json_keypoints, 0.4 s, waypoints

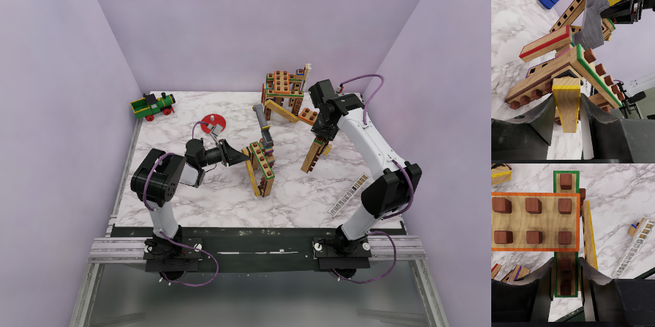R 356 -234 223, 45 -32 -83, -55 -84 3, 31. L 315 49 138, 35 -94 -1, -56 -22 80, 31. Camera -161 69 939, 48 -3 -87, -1 -100 2
{"right": {"points": [302.4, -195.3, 322.4, 370.4, -212.8, 221.8, 342.4, -255.7, 223.4]}, "left": {"points": [273.0, 160.8, 138.5, 301.1, 43.0, 158.3, 329.8, 54.1, 117.3]}}

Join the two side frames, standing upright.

{"right": {"points": [208.9, -212.6, 350.1, 287.6, -192.0, 261.3, 289.5, -211.9, 260.6]}, "left": {"points": [274.9, 161.2, 139.3, 310.2, 46.2, 145.9, 321.4, 50.5, 129.9]}}
